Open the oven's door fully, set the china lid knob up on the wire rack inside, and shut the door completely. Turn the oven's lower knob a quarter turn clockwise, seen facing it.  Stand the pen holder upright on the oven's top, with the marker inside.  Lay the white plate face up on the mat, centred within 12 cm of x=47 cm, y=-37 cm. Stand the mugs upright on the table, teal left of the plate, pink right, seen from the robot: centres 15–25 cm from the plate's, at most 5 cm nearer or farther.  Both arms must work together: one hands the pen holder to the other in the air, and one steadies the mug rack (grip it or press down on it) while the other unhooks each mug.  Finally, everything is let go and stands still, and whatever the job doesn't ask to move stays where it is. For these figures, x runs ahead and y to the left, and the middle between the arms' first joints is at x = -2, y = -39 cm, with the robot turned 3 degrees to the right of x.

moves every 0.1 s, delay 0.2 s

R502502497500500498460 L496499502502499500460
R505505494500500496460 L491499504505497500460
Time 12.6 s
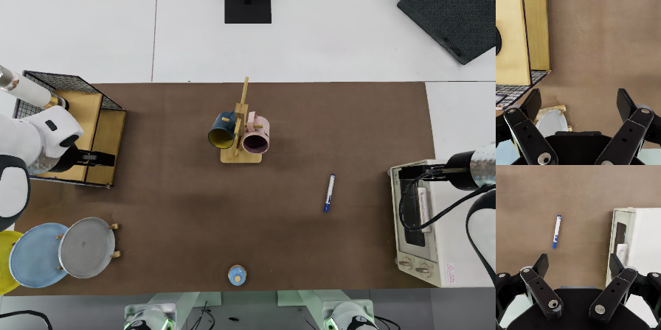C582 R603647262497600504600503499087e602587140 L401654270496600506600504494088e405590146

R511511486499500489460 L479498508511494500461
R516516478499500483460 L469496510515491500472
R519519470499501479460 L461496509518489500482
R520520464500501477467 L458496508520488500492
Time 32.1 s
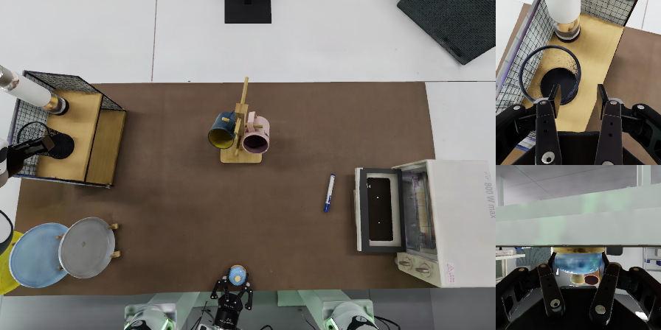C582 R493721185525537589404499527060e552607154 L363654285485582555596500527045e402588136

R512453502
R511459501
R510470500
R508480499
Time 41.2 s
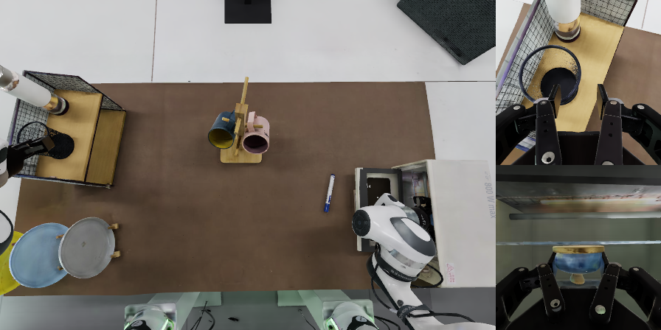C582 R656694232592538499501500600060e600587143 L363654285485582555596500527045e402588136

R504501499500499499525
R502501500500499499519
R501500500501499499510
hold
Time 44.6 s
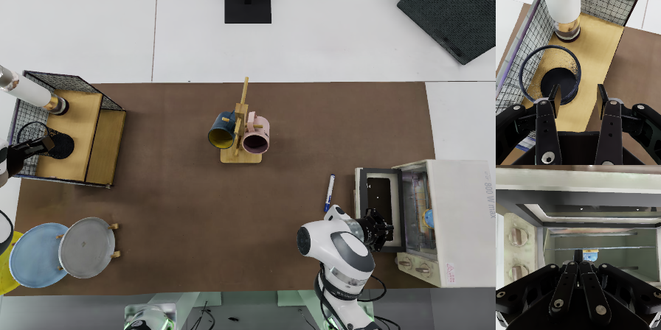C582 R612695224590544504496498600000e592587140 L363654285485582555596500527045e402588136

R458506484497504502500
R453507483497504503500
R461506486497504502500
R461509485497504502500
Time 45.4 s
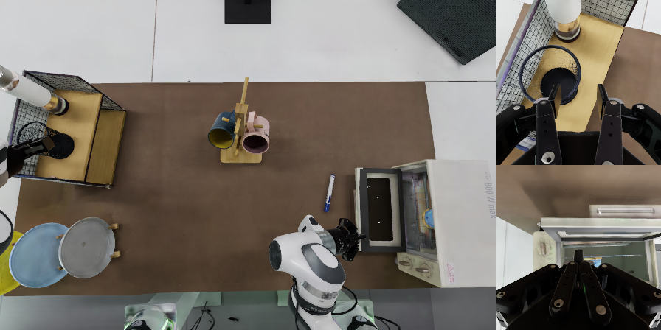C582 R591699217587550505496497600000e589588142 L363654285485582555596500527045e402588136

R487544491496504505500
R494551493497504506500
R499544494497504505500
R510536495497503504500
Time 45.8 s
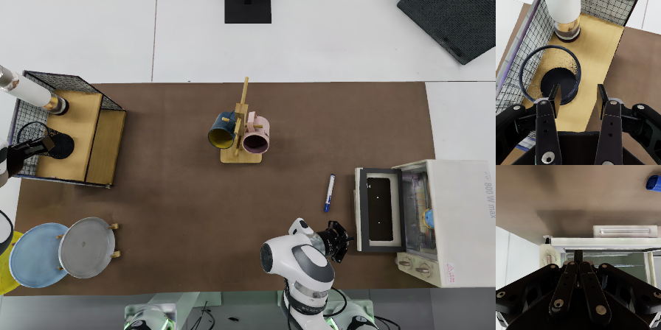C582 R586708215584554504497497600000e587589146 L363654285485582555596500527045e402588136

R517528498498502503500
R518520499498502502500
R519514499
R517509499
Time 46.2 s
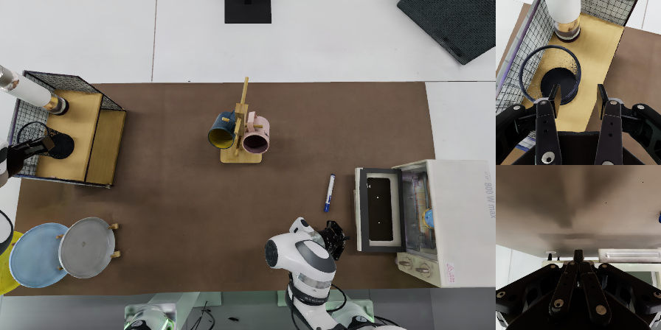C582 R590717214582557502499499600000e587590150 L363654285485582555596500527045e402588136

R516507499
R514505499
R512503499
R510502499
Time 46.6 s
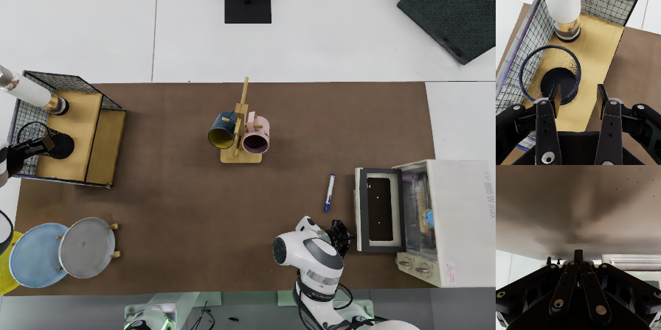C582 R595719214582557500500499600000e588590151 L363654285485582555596500527045e402588136

R510501499
R510500499
R511500499
R508499500
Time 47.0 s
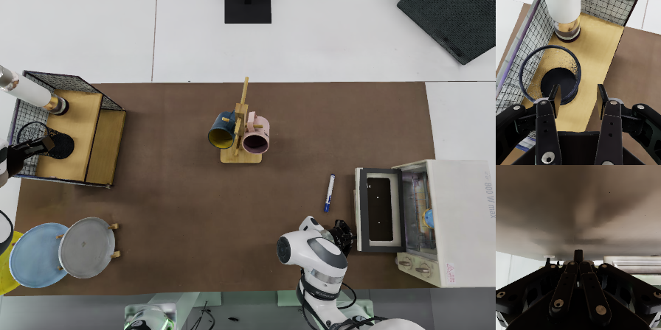C582 R597720214582557500500500600000e589590151 L363654285485582555596500527045e402588136

R506499500
R503499500
R502499500
hold
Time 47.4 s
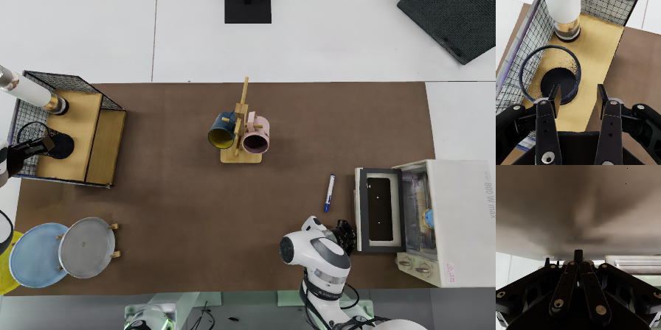C582 R599720214582557500500499600000e589590150 L363654285485582555596500527045e402588136

hold
hold
hold
hold
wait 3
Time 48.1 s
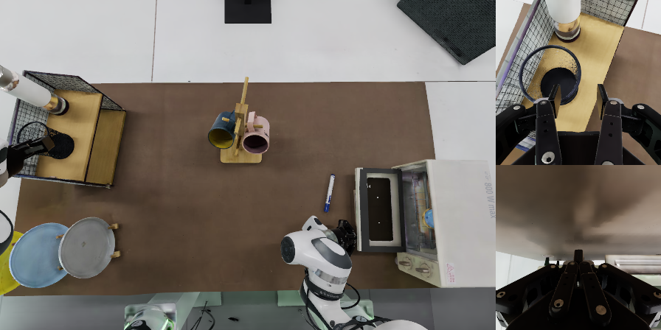C582 R600720214582557500500500600000e589590150 L363654285485582555596500527045e402588136

hold
R500498499
R500494499
R501486499500500499500
R501478499
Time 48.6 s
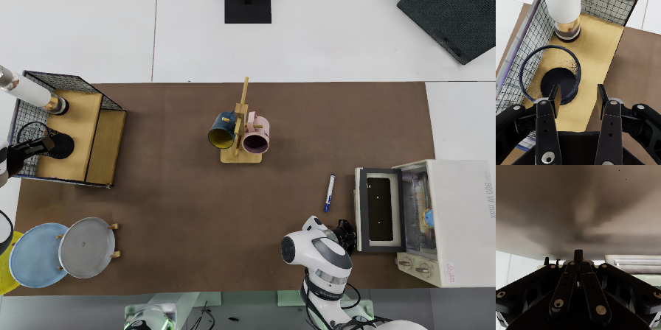C582 R600719214582557500499500600000e590590149 L363654285485582555596500527045e402588136

R503470498500501497500
R505462496500501496500
R509453494500502493500
R512447493500502492500
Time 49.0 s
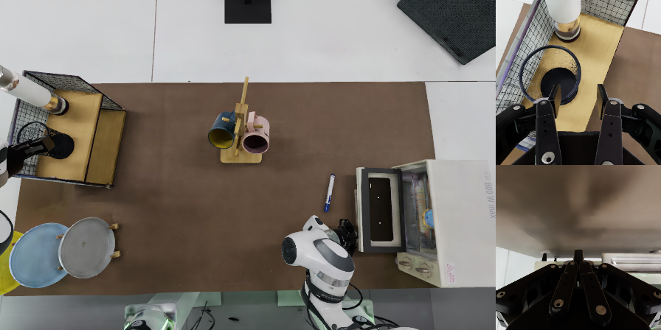C582 R600715216582557502498500600000e590589145 L363654285485582555596500527045e402588136

R518444492500502491500
R523444492499502491500
R530447491499501490500
R536451492499501490500
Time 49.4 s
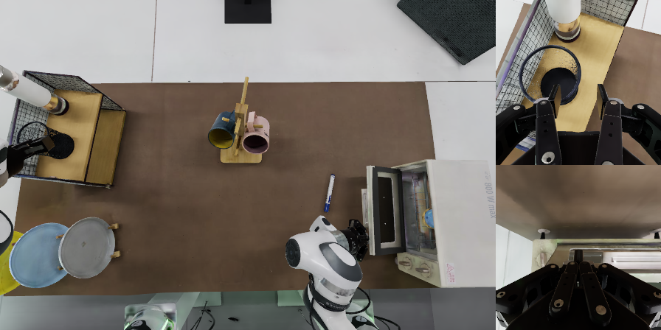C582 R605701216586551502498499600000e592587137 L363654285485582555596500527045e402588136

R543457493500501490500
R547462494500501490500
R535473494500501492500
R534479495500501493500
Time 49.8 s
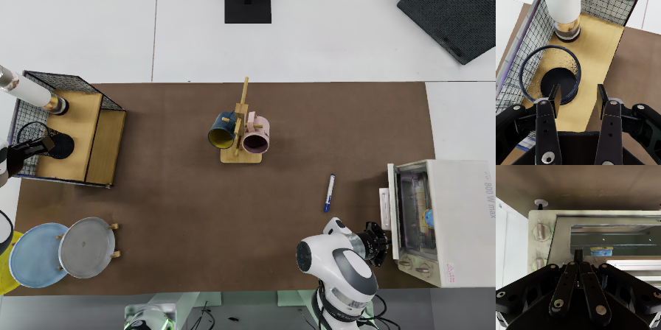C582 R615689215590544502498500600000e594586128 L363654285485582555596500527045e402588136

R531483495500501493500
R526486497500501494500
R525489497500501494500
R522491498500501495500
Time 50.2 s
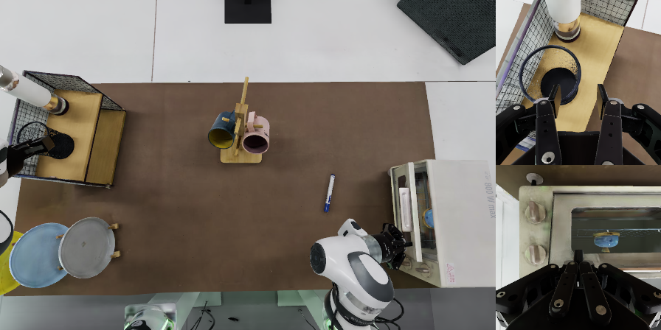C582 R624685214592540501499500600000e596586123 L363654285485582555596500527045e402588136

R521492498500501495500
R514494499500501497500
R512495499500501497500
R511495500
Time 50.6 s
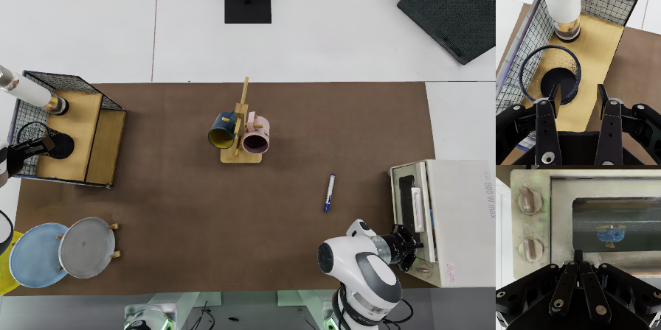C582 R630683214593536501499500600000e596586122 L363654285485582555596500527045e402588136

R512496501
R512496501500500497500
R510497501
R510497501
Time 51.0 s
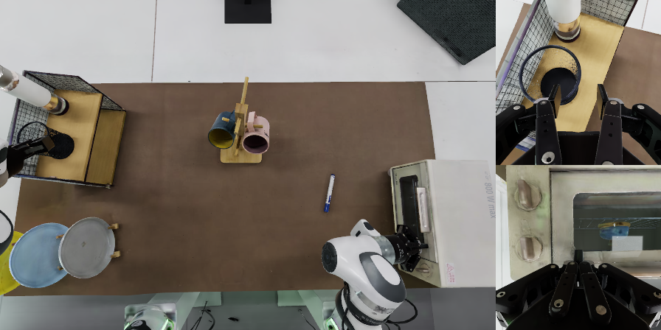C582 R632683214594535500500500600000e596587121 L363654285485582555596500527045e402588136

R512497501
R512497501
R512497501
R512497501
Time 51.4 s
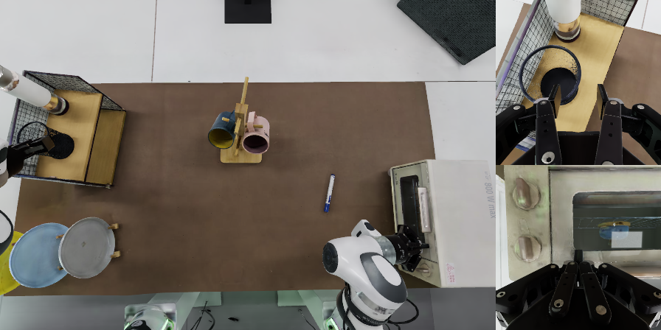C582 R632683214594535501499500600000e596587121 L363654285485582555596500527045e402588136

R512497501
R512497501
R512497501500501497500
R512497501
R512497501
R512497501
R512497501
R512497501
R512497501
R512497501
R508497501
R504497501
R491497501
R479497501
R469501498500501496500
R461506495500502496500
R466518486500502495535
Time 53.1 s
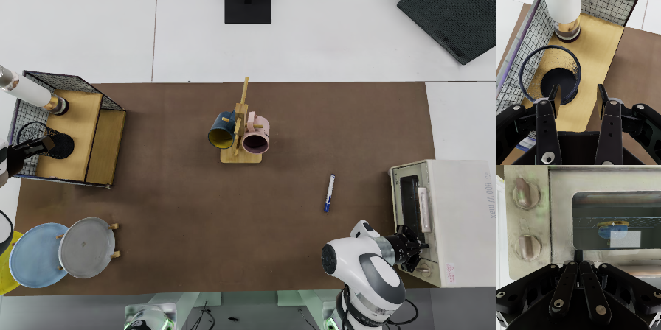C582 R630682214594534502497500600000e596587122 L363654285485582555596500527045e402588136

R475528479500503494535
R485525482501503494533
R490529478501504493523
R492531474501503492514
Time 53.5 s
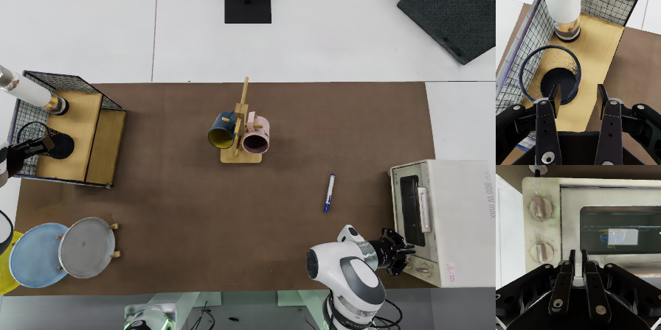C582 R623688209595531503496501600020e594586126 L363654285485582555596500527045e402588136

R492526478501503493505
R492529475501502493500
R492529474502503493500
R492524477502503493500
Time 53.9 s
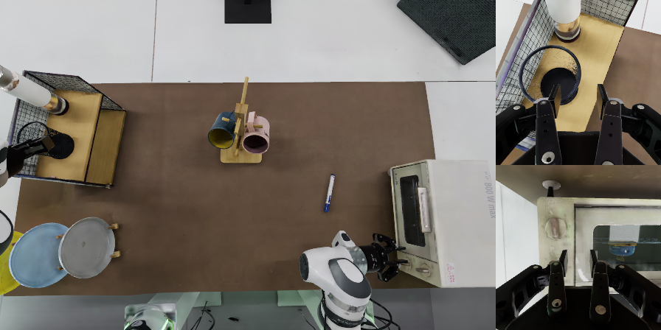C582 R623696203596526502497502600034e592587133 L363654285485582555596500527045e402588136

R497520480502502493500
R502516484502502494500
R502510488502502495500
R506504493502501496500
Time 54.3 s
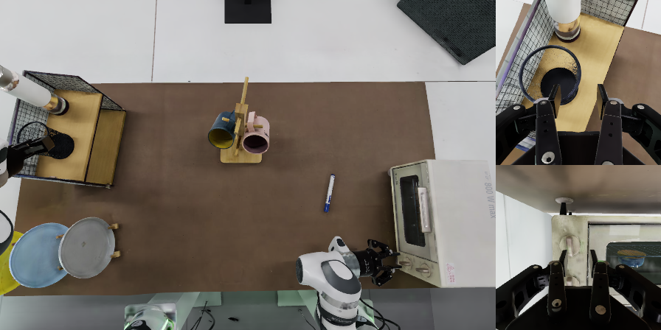C582 R624703197597522501498502600034e591587139 L363654285485582555596500527045e402588136

R508500498502501497500
R510498500502501497500
R511498502503501497500
R509498502503500498500
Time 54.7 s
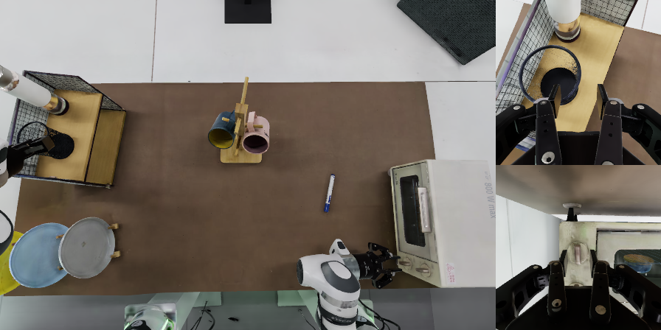C582 R626705195598521500499503600034e591588142 L363654285485582555596500527045e402588136

R508499502503500498500
R508499502503500499500
R508499503503500499500
R507499503503500499500
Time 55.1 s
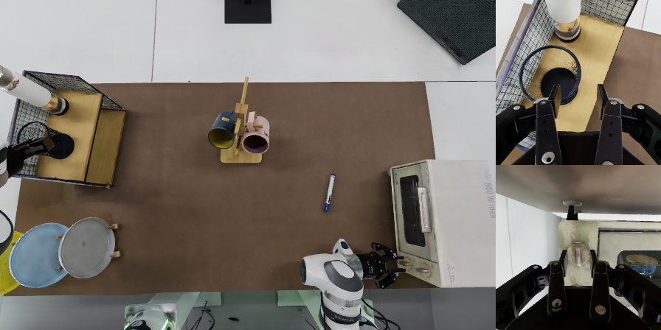C582 R629705195598519500499503600034e591588142 L363654285485582555596500527045e402588136

R506499503504500500500
R504500503504500500500
R502499503504500500500
R501499503503500500465
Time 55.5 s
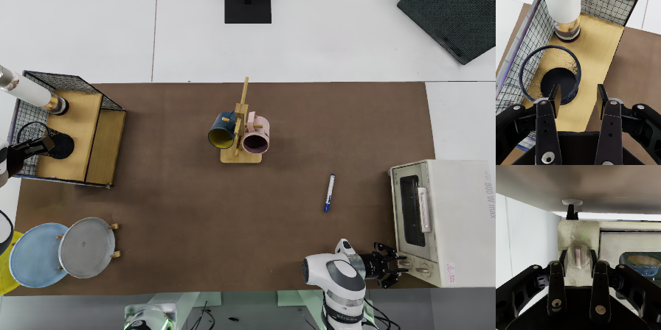C582 R631705195598519500499503600034e591588142 L363654285485582555596500527045e402588136

R501499503503500500465
R501499502503500500467
R500498503503500499477
R500498503503500499487
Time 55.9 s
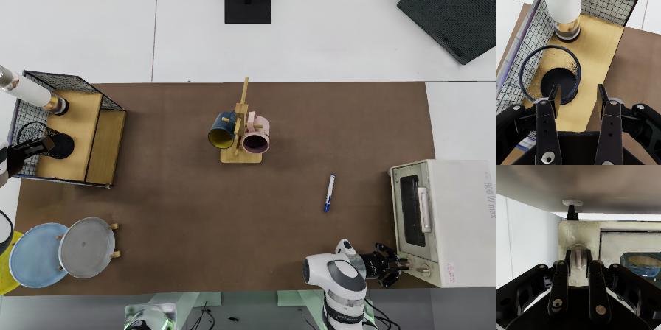C582 R631705195598519500500503600012e591588142 L363654285485582555596500527045e402588136

R500498502503500499488
R500498502503500499488
R500498502503500499488
R500498502503500499490
R500498502503500499490
R500498502503500499490
R500498502
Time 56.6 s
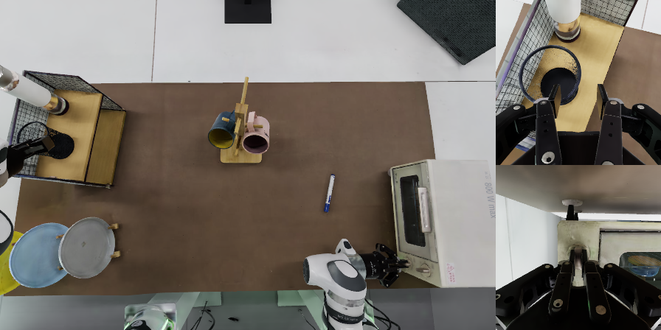C582 R631705195598519500499502600011e591588142 L363654285485582555596500527045e402588136

R500498502
R500498502
R500498502
R500498502
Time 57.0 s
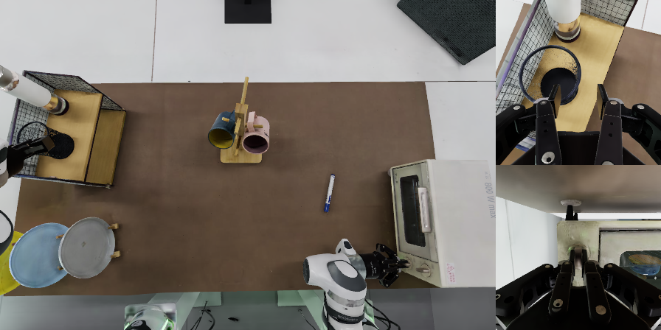C582 R631705195598519500500500600011e591588142 L363654285485582555596500527045e402588136

R500498502
R500498502
R500498502
R500498502
R500498502
R500498502
R500498502
R500498502
R500498502
R500498502514502499490
R500498502529505499490
R500498502540508499490
R500498502545509499490
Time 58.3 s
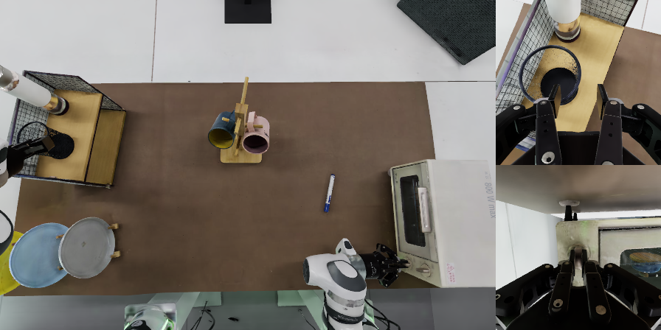C582 R631705195598519501502488599011e591588142 L363654285485582555596500527045e402588136

R500498501546509499490
R500498501547510499490
R500498501548510499490
R500498501548511499490
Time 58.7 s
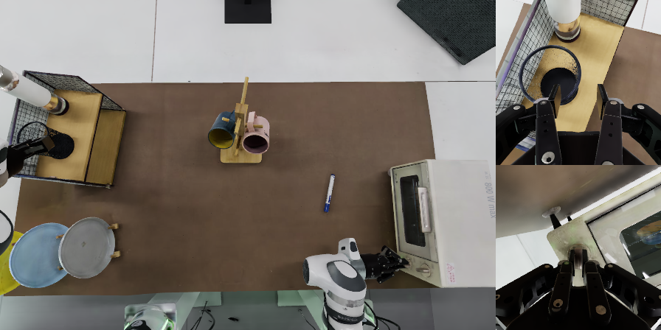C582 R631705195598519502510444582012e591588142 L363654285485582555596500527045e402588136

R500498500548511499490
R500498500547511499490
R500498500547511499490
R500498500547512499490
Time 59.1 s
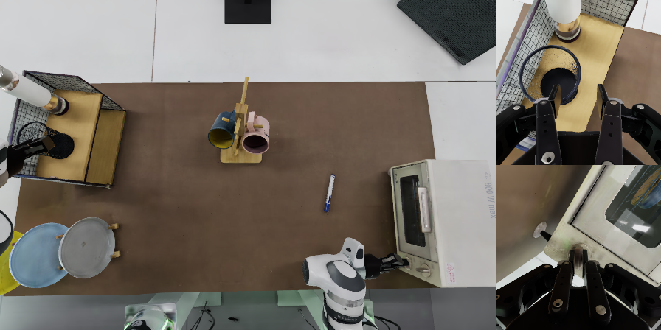C582 R631705196598519502516412544013e591588142 L363654285485582555596500527045e402588136

R500499499533509499490
R500499499519507500490
R500499499508505500522
R500499499503504500522
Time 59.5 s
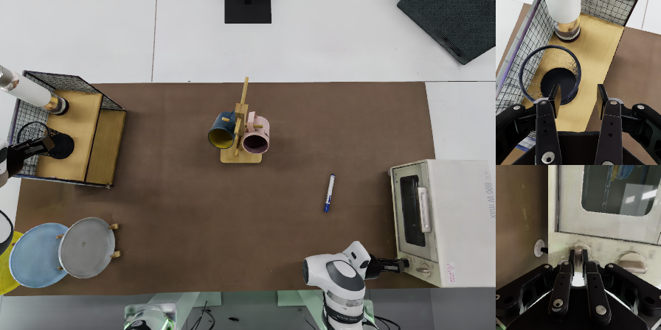C582 R631705196598519503518402506013e591588143 L363654285485582555596500527045e402588136

R500499499500503500522
R500502498499503501514
R499505496499502501505
R498505496
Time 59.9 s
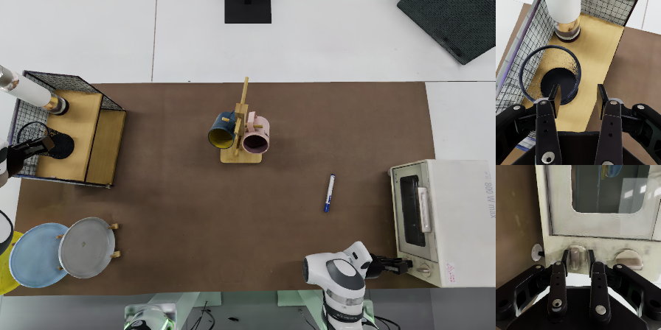C582 R631703197598517502517402501035e591588143 L363654285485582555596500527045e402588136

R498505496
R497505496
R497504497
R497503498
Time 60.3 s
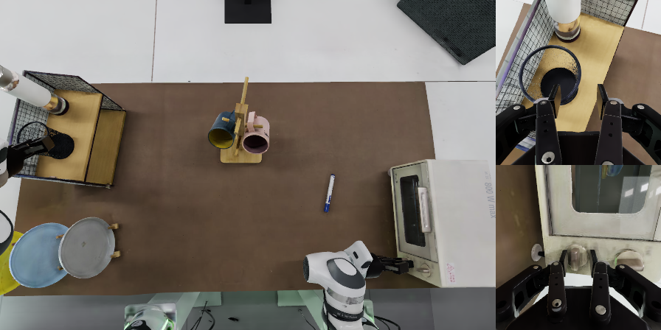C582 R632704196598517501517402502035e591588144 L363654285485582555596500527045e402588136

R498502499
R498501499
hold
hold
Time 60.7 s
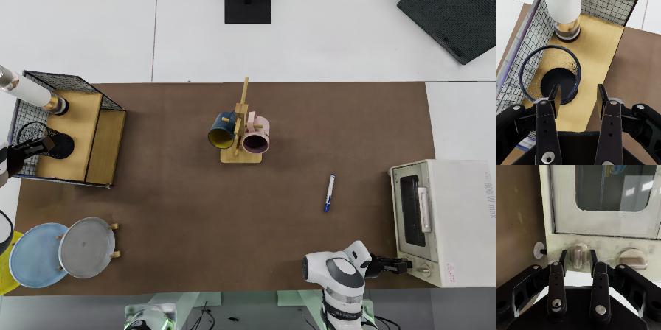C582 R631704196598518500518402503035e591588144 L363654285485582555596500527045e402588136

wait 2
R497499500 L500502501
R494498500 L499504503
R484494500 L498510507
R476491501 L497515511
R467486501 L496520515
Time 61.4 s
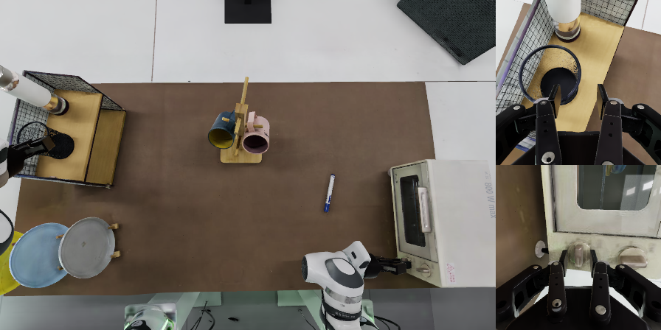C582 R629705195598519500519402502035e590588144 L363655284485582555596500527045e402588136

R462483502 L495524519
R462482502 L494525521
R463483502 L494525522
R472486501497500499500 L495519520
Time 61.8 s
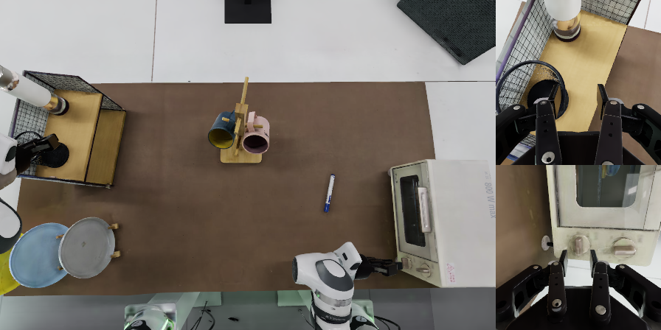C582 R619702195598520500520402500035e589588143 L362660287484582555596500527045e401588139

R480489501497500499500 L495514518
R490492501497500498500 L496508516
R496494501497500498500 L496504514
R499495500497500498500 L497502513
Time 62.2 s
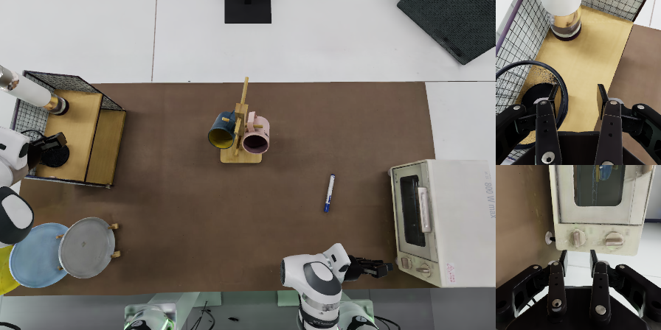C582 R612699195598521501521402500035e588588142 L361666290484582555596500528045e400589143

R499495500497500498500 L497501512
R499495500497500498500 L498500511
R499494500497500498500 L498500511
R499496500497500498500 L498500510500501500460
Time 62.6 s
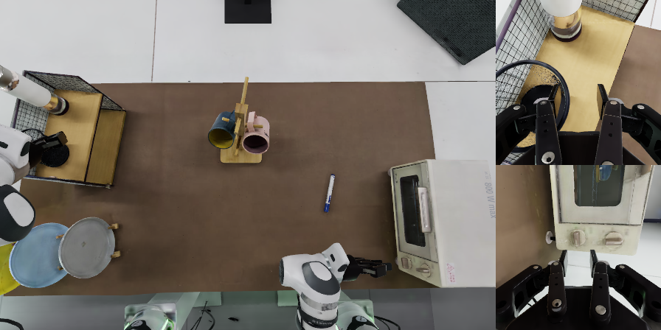C582 R611699195598520500520402501035e588588143 L361666290484582555596500528045e400589145

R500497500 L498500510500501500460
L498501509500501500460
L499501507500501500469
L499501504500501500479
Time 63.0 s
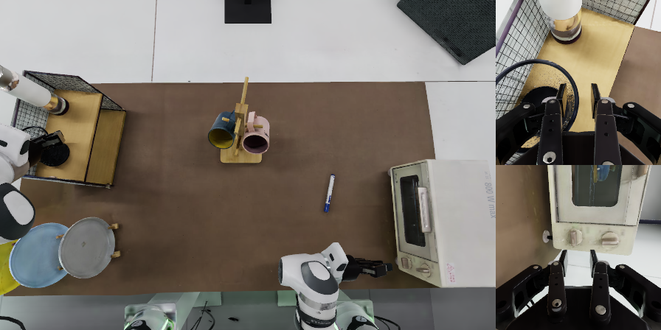C582 R611698195598518500518402503035e587589143 L361666292484582555596500528021e400590146

L500501501500500500488
L501503498499500500488
L501503498499500500489
L501503498
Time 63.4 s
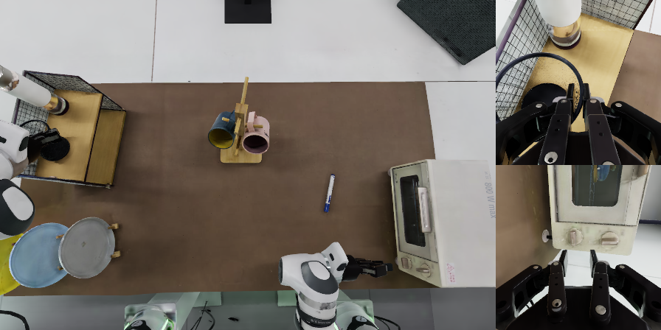C582 R611698195598518500518402503035e587589144 L360666294484582555596500527012e400590147

L501503498
L501503498
L501502498
L501499497
L501495497
L501484498
L501476497
L501473498
L500469498
